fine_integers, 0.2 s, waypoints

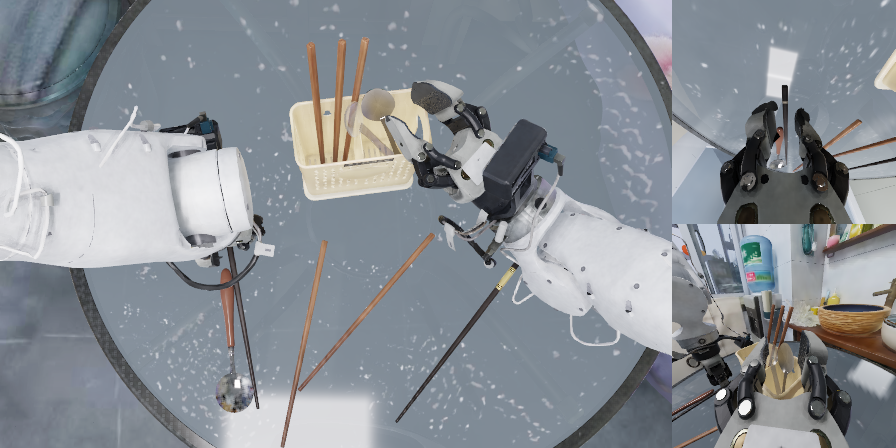R 510 -13 203, 51 80 32, 85 -52 -5, 42. L 390 178 20, 5 1 -100, 29 -96 1, 23. Camera 212 30 943, 22 2 -97, 10 -100 0
51021,-1314,20336,-13073,-6720,-17626,4222,39001,17816,2006,-31046,-4590,-845,2270

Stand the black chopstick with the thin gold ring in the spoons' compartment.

49844,-2894,20563,-15153,-5537,-17012,4146,38836,17857,1268,-31041,-4569,-789,2364
